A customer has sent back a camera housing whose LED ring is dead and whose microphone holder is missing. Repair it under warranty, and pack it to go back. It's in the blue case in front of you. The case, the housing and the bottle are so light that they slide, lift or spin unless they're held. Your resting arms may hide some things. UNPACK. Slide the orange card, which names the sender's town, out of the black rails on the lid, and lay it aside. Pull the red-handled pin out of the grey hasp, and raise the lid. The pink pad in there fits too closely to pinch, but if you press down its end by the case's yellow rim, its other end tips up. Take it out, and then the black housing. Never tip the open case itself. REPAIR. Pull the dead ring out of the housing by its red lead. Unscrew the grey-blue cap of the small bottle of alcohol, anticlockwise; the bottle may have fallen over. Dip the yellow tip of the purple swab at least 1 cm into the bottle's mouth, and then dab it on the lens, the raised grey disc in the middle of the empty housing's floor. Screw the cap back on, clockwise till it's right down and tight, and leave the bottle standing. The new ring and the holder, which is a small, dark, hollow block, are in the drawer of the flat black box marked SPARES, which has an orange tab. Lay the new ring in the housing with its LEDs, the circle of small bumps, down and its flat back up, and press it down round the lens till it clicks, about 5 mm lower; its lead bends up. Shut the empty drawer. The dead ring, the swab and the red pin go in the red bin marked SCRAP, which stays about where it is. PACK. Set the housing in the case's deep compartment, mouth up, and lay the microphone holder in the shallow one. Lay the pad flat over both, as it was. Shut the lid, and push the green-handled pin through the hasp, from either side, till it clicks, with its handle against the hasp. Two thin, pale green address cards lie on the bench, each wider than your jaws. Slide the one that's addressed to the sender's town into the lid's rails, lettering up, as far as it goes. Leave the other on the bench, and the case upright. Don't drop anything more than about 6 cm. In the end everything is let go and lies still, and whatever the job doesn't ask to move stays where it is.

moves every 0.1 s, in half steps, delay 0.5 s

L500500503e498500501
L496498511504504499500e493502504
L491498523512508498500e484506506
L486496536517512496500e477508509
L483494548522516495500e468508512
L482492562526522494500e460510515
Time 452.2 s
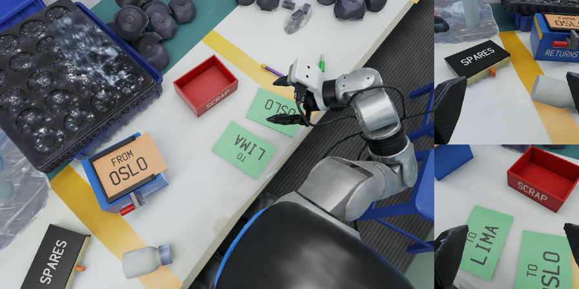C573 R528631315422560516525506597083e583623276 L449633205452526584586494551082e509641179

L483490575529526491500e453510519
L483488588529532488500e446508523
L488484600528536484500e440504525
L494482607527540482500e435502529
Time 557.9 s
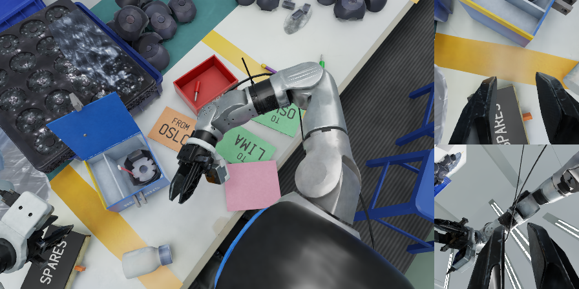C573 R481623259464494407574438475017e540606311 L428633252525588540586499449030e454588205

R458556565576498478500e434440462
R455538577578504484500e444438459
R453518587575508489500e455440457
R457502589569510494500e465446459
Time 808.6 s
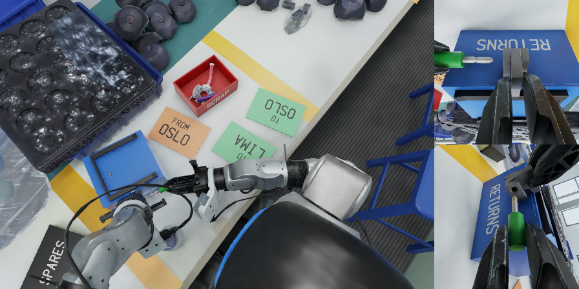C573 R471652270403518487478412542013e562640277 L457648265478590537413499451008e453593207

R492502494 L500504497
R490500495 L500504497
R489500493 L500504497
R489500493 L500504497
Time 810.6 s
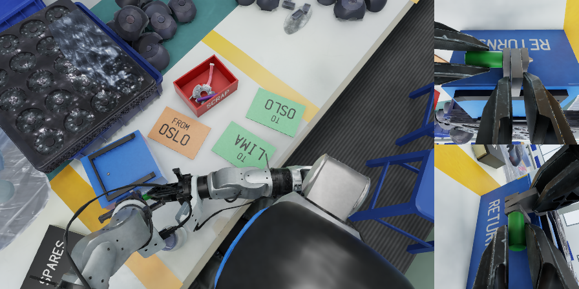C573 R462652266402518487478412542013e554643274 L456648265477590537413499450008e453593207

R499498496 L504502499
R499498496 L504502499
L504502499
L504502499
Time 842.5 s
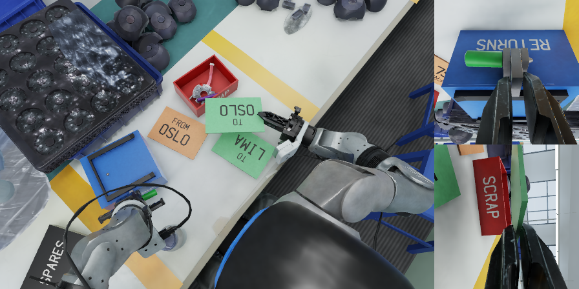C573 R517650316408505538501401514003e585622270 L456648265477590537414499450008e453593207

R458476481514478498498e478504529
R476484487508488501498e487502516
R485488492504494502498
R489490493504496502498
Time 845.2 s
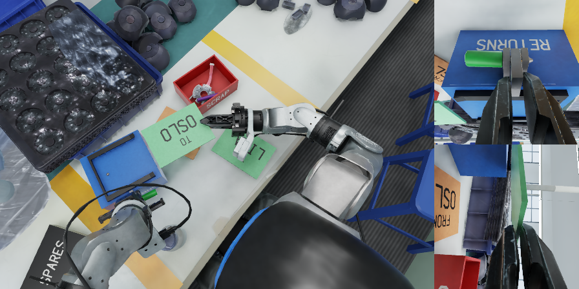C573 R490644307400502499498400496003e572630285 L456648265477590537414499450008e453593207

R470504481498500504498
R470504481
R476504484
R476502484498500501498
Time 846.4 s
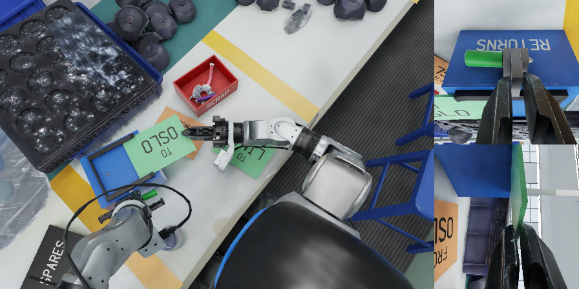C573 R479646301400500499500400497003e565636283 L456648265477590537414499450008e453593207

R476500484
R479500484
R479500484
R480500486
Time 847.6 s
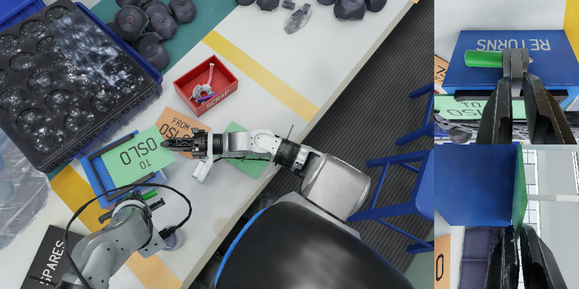C573 R468647295400498499502400498003e557641280 L456648265477590537414499449008e453593207

R485500489
R485500489
R487500488
R485500489
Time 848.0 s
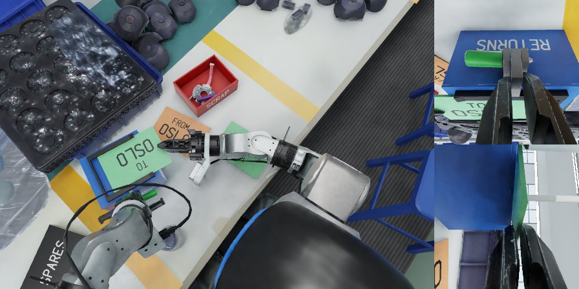C573 R466647294400498499502400498003e555641280 L456648265477590537414499449008e453593207

R485500489
R488500489
R491500492
R494500492
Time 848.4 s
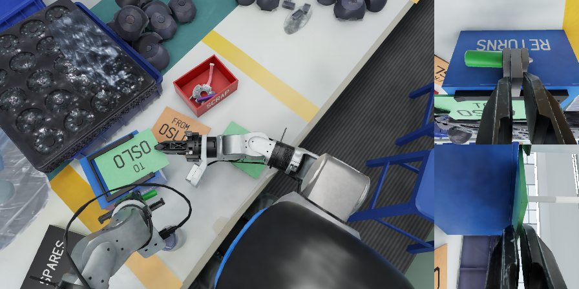C573 R464647293400498499502400498003e554642279 L456648265477590537414499449008e453593207

R494500492
R495498494
R495500494
R495500494
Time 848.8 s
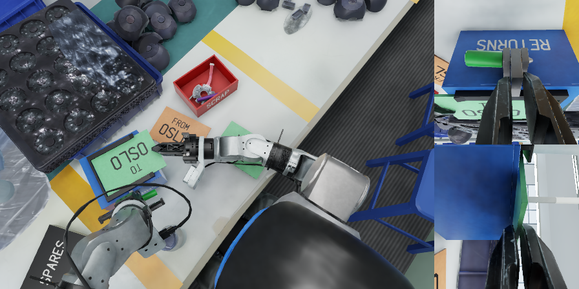C573 R463647292400498499502400498003e553642279 L456648265477590537414499449008e453593207

R496500495
R496500495
R496498495
R496498495
R497498497
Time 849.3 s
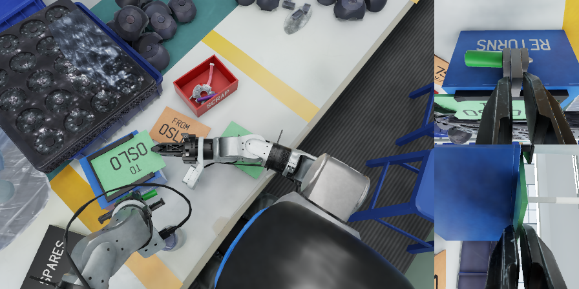C573 R463647292400498499502400498003e552642279 L456648265477590537414499449008e453593207

R497498497
R499498496
R498498494
R497498497
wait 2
R499500498498500501514
R500500500498500501506
R500498500498500501514
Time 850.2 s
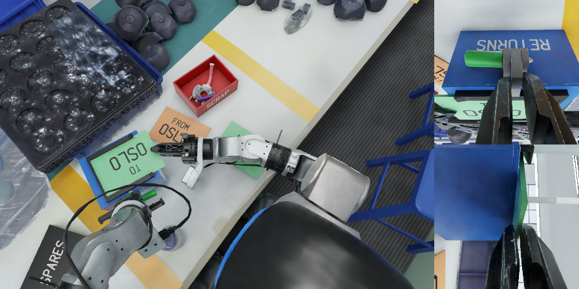C573 R462647292400498499502400497003e552642279 L456648265477590537414499449008e453593207

R503498500501500502510
R503498503501500502507
hold
hold
hold
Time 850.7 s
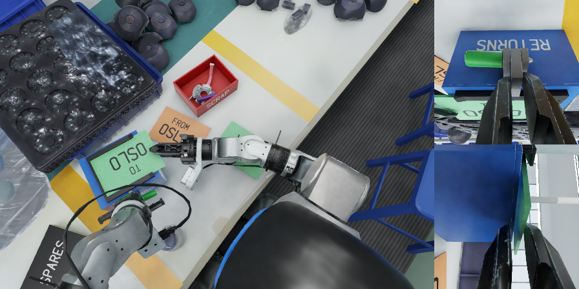C573 R462647291400499499501400498013e552642279 L456648265477590537414499449008e453593207

R514500501
R525502502
R531498500
R531494500
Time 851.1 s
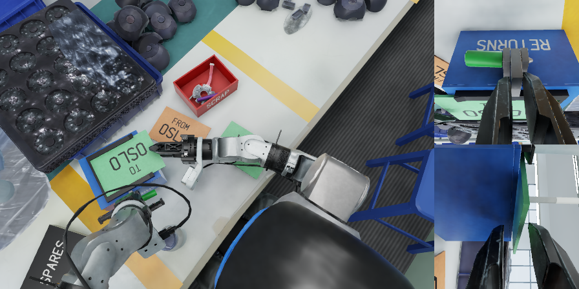C573 R462647292400498499502400498019e553642279 L456648265477590537414499449008e453593207

R531494500
R521496500
R510496499 L500500500500500500523
R503496500 L500500500500500500523
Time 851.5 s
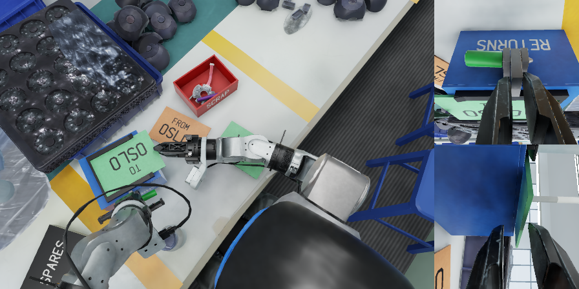C573 R465648292400499500501400497019e555642279 L456648265477590537414499449008e453593207

L492494506505498503516
L481490508505494506500
L484492506504496507500
L487494503502496506500
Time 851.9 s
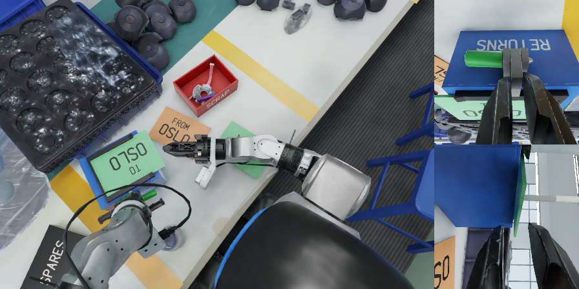C573 R470647292400499499501400497019e559641278 L457648264478591536413499450011e453593207

L493494504
R504490499 L497482503
R507480499 L502472499
R510474499 L505464496
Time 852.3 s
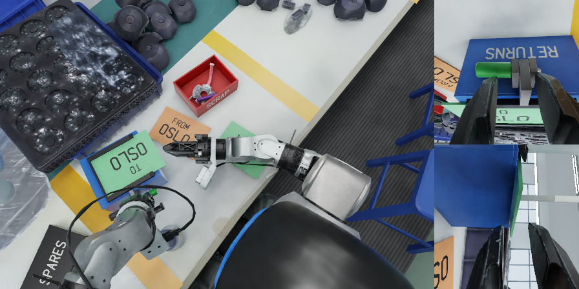C573 R470647292400498499502400497019e559641278 L458649265481591536412500452029e453593207

R511472501 L509464495
R511472501 L509464495
R511472501 L510464494
R510472499 L505464493
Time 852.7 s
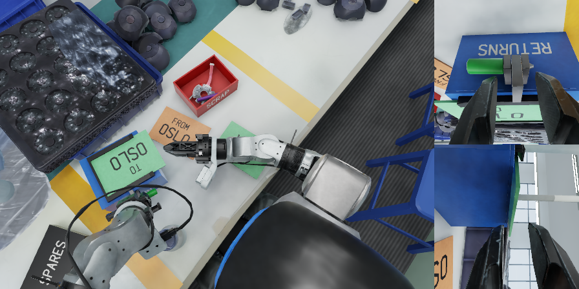C573 R471646292400498500502400497019e560641278 L456647264477590536413498450029e454592206

R510472499 L500466494
R511472501 L496466495
R511472501 L493464495
R511472501 L493464495
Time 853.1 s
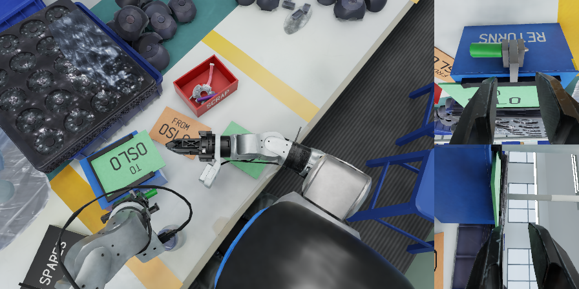C573 R472641292400498500502400497019e562640278 L457642264477590536413498450029e454589205

R513472502 L493464495
R508482504 L496474498
R504490505 L497484500
R501498504 L501492502
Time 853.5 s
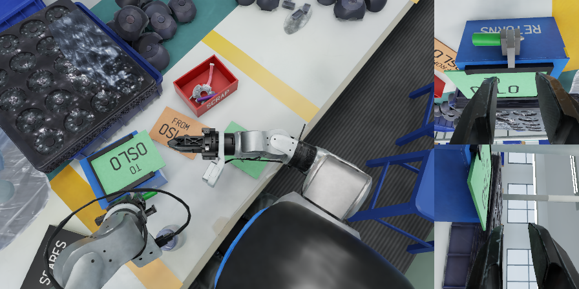C573 R475636292400498499502400497019e564639278 L456636262478590536413498451029e455586203

L501494502
L501494502
L501494504
L501494502
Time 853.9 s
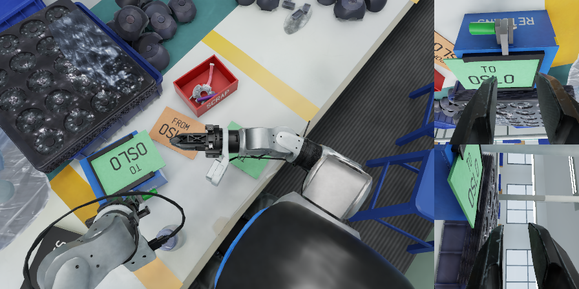C573 R476632292400497499503400497019e565638278 L455632262478591536413498451029e456584202

hold
hold
hold
hold
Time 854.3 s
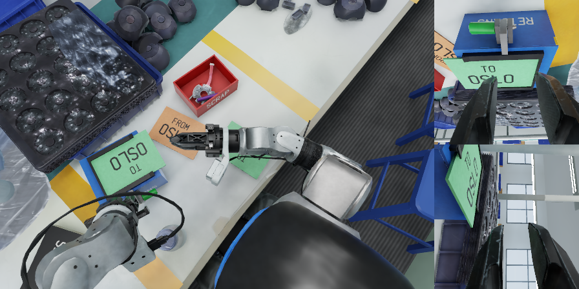C573 R476632292400498499503400497019e565638278 L455632261478591536413499451029e456584202

hold
hold
hold
hold
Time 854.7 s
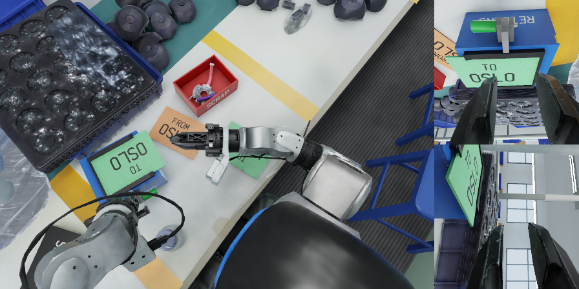C573 R476632292400498499502400497019e565638278 L456631262478590537413499451029e456584202

hold
hold
hold
hold
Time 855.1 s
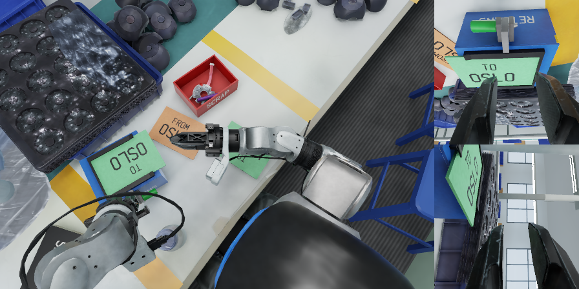C573 R476632292400498499502400497019e565638278 L455631262478590537413499451029e456584202

hold
hold
hold
hold
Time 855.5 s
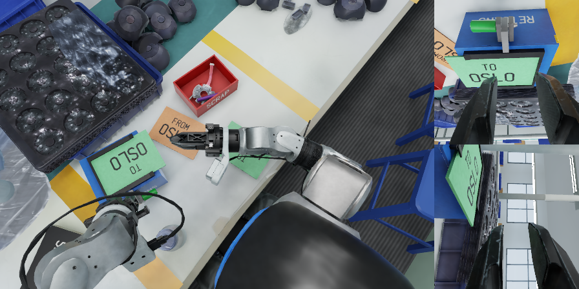C573 R476632292400498499502400497019e565638278 L455631262478590537413499451029e456584202

done
